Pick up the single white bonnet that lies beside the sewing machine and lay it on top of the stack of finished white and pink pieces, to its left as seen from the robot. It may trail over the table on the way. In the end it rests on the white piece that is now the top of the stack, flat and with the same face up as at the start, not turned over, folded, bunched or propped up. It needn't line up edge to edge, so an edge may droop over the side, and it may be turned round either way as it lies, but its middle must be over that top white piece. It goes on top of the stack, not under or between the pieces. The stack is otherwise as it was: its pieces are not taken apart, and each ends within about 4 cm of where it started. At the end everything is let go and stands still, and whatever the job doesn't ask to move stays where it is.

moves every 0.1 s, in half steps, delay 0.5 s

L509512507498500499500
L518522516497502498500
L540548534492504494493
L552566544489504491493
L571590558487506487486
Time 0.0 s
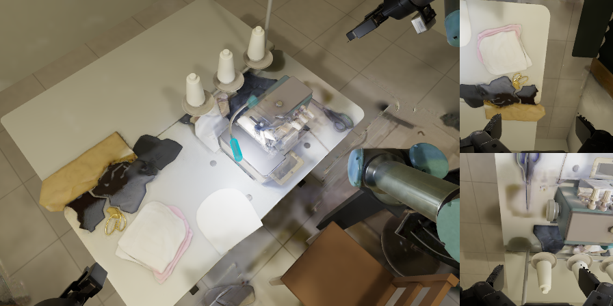C564 R587641416467588533430501428088 L431639255466588533431501428087

L579600565486506486492
L584612568482508484485
L582612570480508484492
L579616567480508484485
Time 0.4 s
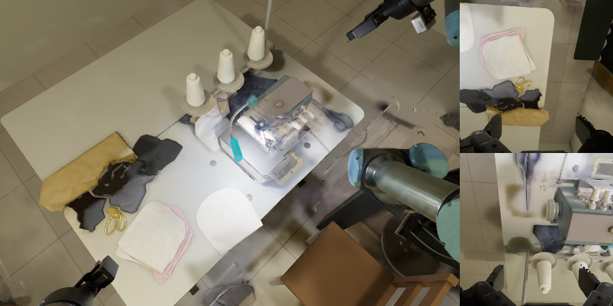C564 R587641416467588533430501428088 L436645259469590531430500429084

L578616566480508484492
L576620562481508482486
L574620561481508482492
L571624558482506484486
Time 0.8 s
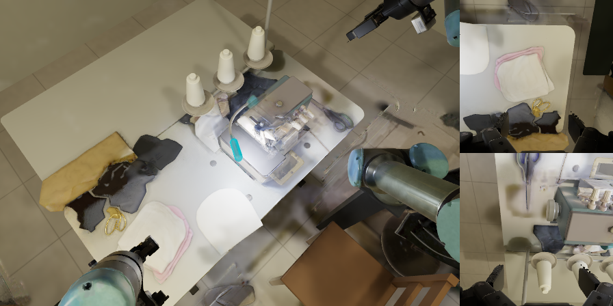C564 R587641416467588533430501428088 L450663270478595523427500432069

L568626556483506486492
L560618547487504490485
L552610541491504493492
L539590531494502495493
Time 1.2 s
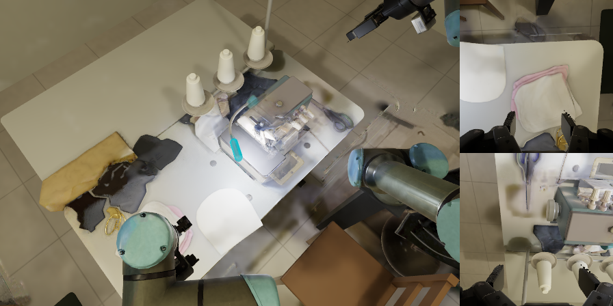C564 R587641416467588533430501428088 L464685283490599512423499436054

L532578528
L520554516
L514540511
L506520505
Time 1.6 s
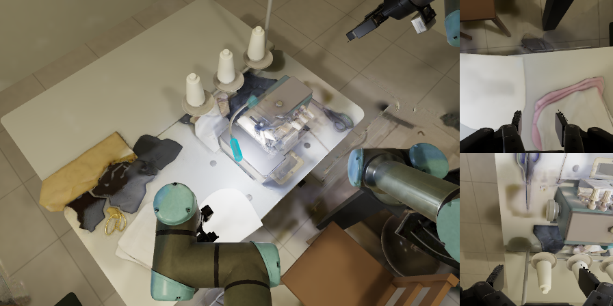C564 R587641416467588533430501428088 L476707293498600502421500439039

L503508502
hold
hold
hold
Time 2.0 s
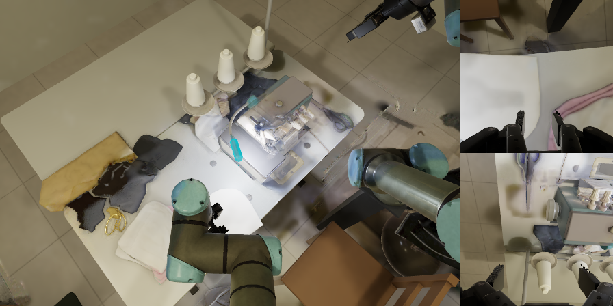C564 R587641416467588533430501428088 L481720297500600500420500439036

L498516496
L497532495
L494554495
L492566497
L495568496
L497562498500498500500
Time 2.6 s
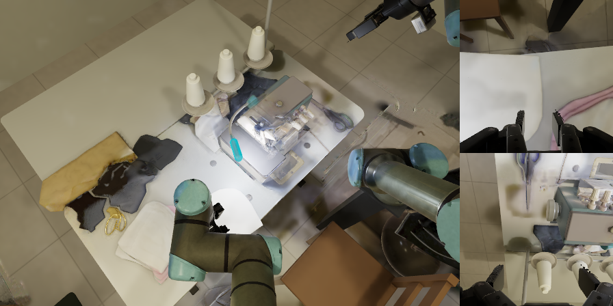C564 R587641416467588533430501428088 L482722298500600500420500439036

L498548499
L498540499
L500528500
L500522500
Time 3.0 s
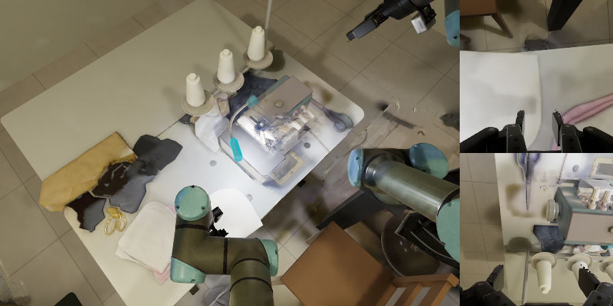C564 R587641416467588533430501428088 L481731297500600500420500439036

L500512500500500500464
L498506499500500500464
L500502500500500500465
L500502500500500500482
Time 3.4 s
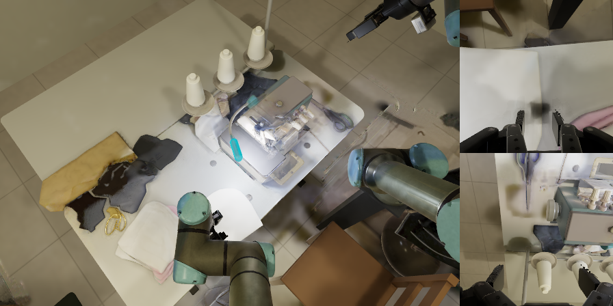C564 R587641416467588533430501428088 L481740297500600500421500439036

L500502500500500500492
L500500500500500500492
L500500500500500500492
hold
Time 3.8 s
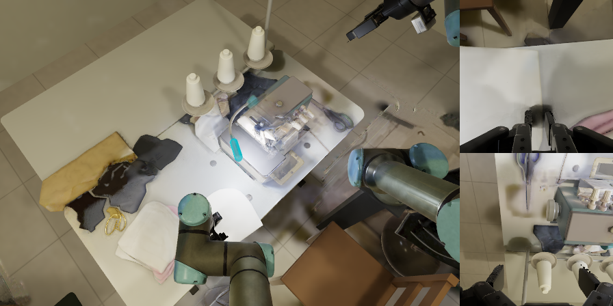C564 R587641416467588533430501428088 L481742297500600500421500439013

L498488499500508500492
L498474499500514500492
L492446501500530500492
L486426502500540500492
L467406500501546498492
L454400497501546498492
L430406496501538498492
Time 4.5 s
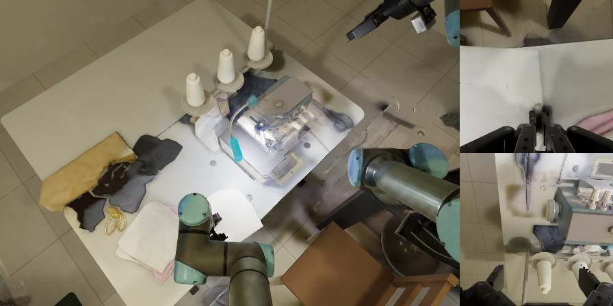C564 R587641416467588533430501428088 L481741296500600500419500441009

L418416494502530501492
L401440491502514501492
L392456489
L382480489
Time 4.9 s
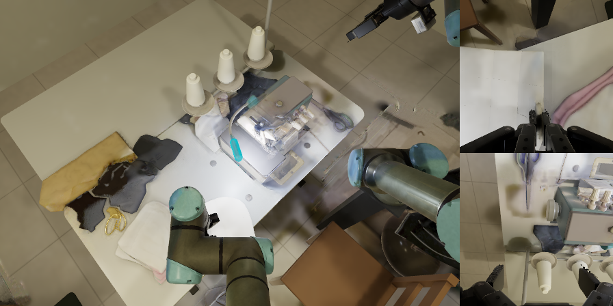C564 R587641416467588533430501428088 L477728296500600500407500463008

L382492489
L386510489
L389522489
L407552493
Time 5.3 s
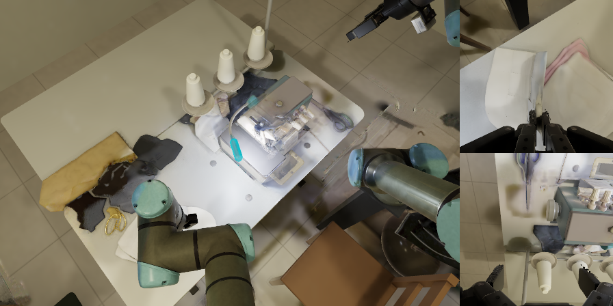C564 R587641416467588533430501428088 L461714295500600500402500479008

L424576493
L447584496
L455580495
L467566497
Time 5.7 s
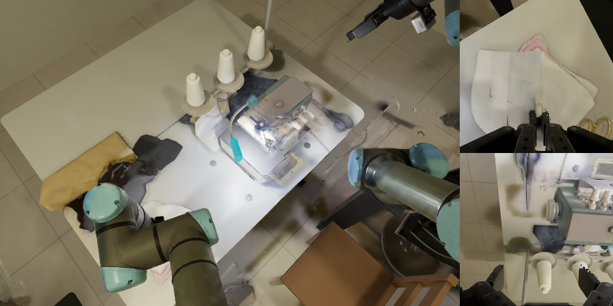C564 R587641416467588533430501428088 L437714292500600500402500478008

L472558496
L481540498
L485530496
L493514499
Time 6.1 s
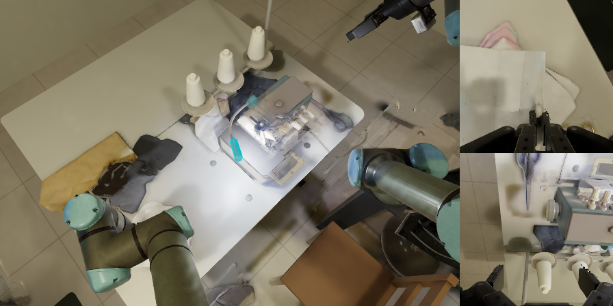C564 R587641416467588533430501428088 L426726291500600500402500478008

L496506499
hold
hold
hold
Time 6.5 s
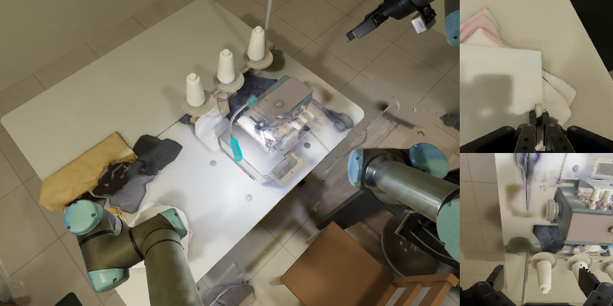C564 R587641416467588533430501428088 L421736291500600500402500478008

hold
hold
hold
L500500500500500500522
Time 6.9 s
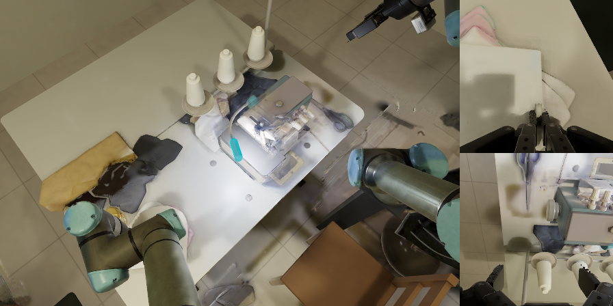C564 R587641416467588533430501428088 L421737291500600500402500478008

L500498500500500500522
L500498500500500500537
L500498500500500500526
L500484500500500500540
L500470500500500500540
L497438500500500500540
L493418499500500500528
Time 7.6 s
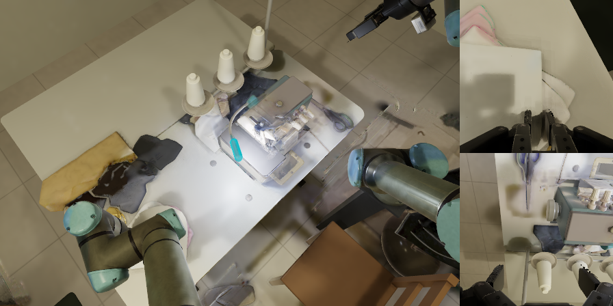C564 R587641416467588533430501428088 L421737291500600500402500478025

L484396498500500500515
L478392496
L472400493
L472412493
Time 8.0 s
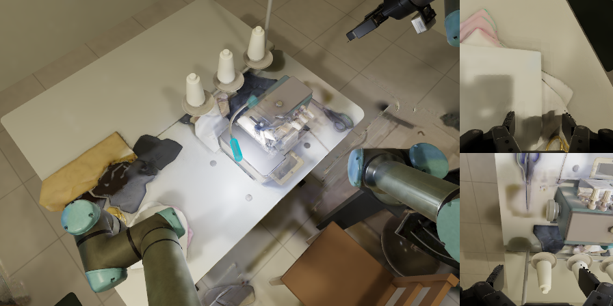C564 R587641416467588533430501428088 L421734291500600500402500478066

L477438494
L482456496
L491480498
L497490498
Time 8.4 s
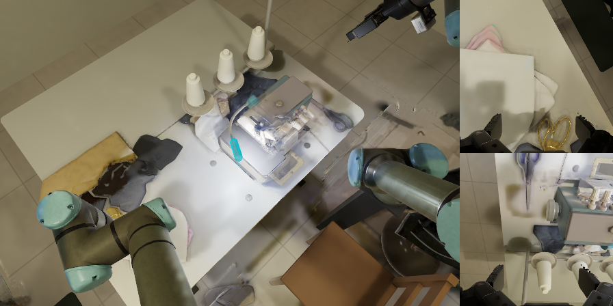C564 R587641416467588533430501428088 L418716290500600500402500478087

hold
hold
hold
hold
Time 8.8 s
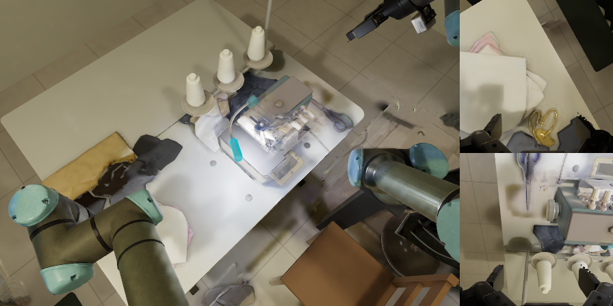C564 R587641416467588533430501428088 L414705289500600500402500478087

hold
hold
hold
hold
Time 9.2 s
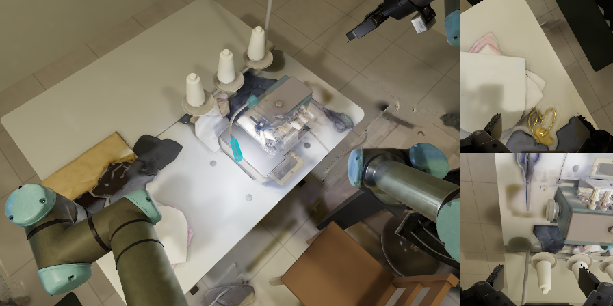C564 R587641416467588533430501428088 L413704289500600500402500478087

hold
hold
hold
hold
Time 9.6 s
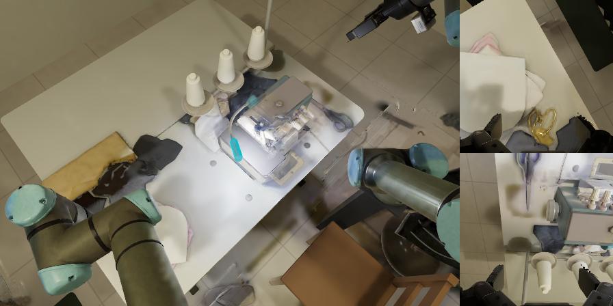C564 R587641416467588533430501428088 L413704289500600500402500478087

hold
hold
hold
hold
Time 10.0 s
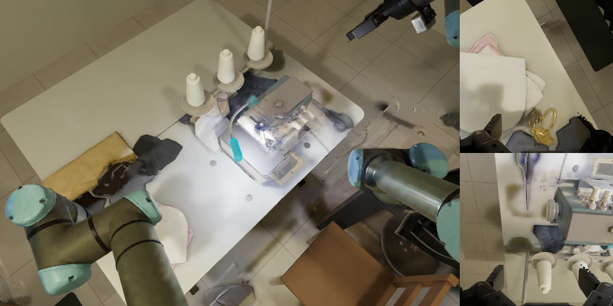C564 R587641416467588533430501428088 L413704289500600500402500478087

done
